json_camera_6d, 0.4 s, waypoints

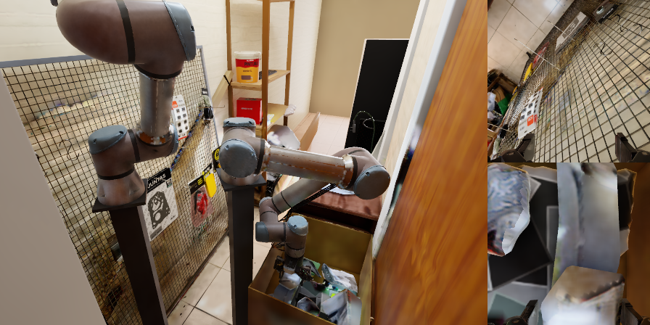R 200 499 1091, 0 89 47, -91 -19 37, 88. L -460 -440 1045, -14 55 83, -96 13 -25, 87. Camera 720, 0 -89 -46
{"right": {"position": [0.200, 0.499, 1.091], "rotation": [-0.411, 0.426, -0.806, -0.912, -0.187, 0.365], "gripper": 0.088}, "left": {"position": [-0.460, -0.440, 1.045], "rotation": [0.242, 0.828, -0.506, -0.960, 0.128, -0.248], "gripper": 0.087}}

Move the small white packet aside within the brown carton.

{"right": {"position": [0.199, 0.503, 1.093], "rotation": [-0.410, 0.425, -0.807, -0.912, -0.188, 0.364], "gripper": 0.088}, "left": {"position": [-0.460, -0.440, 1.045], "rotation": [0.242, 0.828, -0.506, -0.960, 0.128, -0.248], "gripper": 0.088}}
